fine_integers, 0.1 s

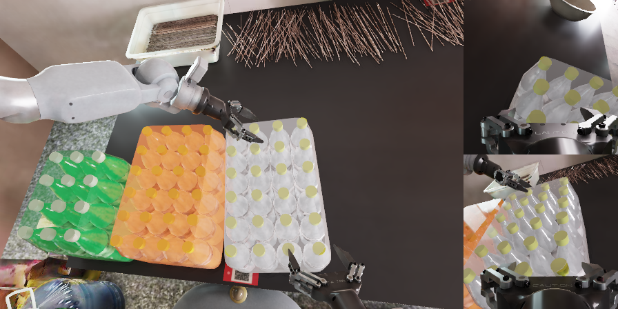R 250 -240 227, 74 38 -56, 22 -92 -34, 101. L 541 -114 226, -8 -75 -66, -91 -22 36, 101. Camera 154 -211 858, 43 23 -87, 11 -97 -21
24955,-23976,22681,-24611,-696,-11898,10100,54108,-11385,22610,19502,-13005,4945,10100

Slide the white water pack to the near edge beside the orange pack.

23789,-20905,23486,-24235,-528,-11711,10100,52178,-11800,22410,19057,-13249,4455,10100
